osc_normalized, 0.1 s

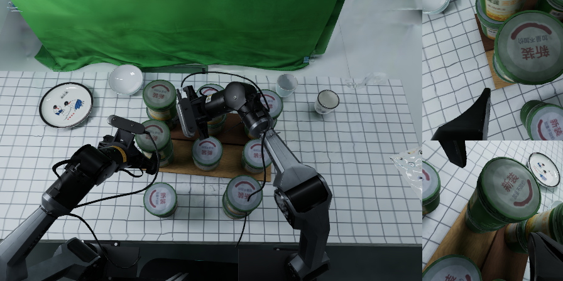R 362 62 217, 2 72 -70, 85 35 38, 0. L 263 159 218, 44 -15 -89, -32 -95 0, 98. Camera 12 -29 938, 38 0 -93, 4 -100 2

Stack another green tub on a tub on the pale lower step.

[0.000, 0.000, 0.000, 0.000, 0.000, 0.000, 1.00, 0.000, 0.000, 0.000, 0.000, 0.000, 0.000, -1.00]
